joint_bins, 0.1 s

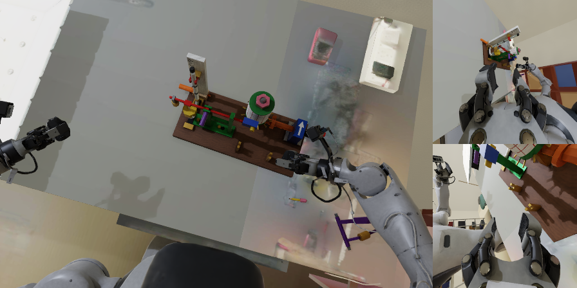R joints 34 -34 -50 -91 60 -32 45, 430 -151 151, 5 89 -46, 43 -43 -79, 49. L joints -14 33 7 -107 -61 -18 -55, 335 439 304, 74 -63 -24, -14 -49 86, 32. Camera 242 4 1031, 21 6 -98, 26 -97 0

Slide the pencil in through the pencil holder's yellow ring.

131 126 128 129 119 124 132 105 128 128 128 128 128 128 128 68
